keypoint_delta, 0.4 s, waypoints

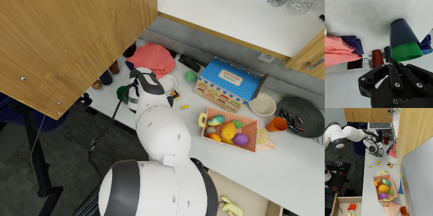R -190 747 451, -62 56 55, -73 -15 -67, 3. Camera 1053, 0 92 40, 100 0 0

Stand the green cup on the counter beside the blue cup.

R512434488494500495501501501
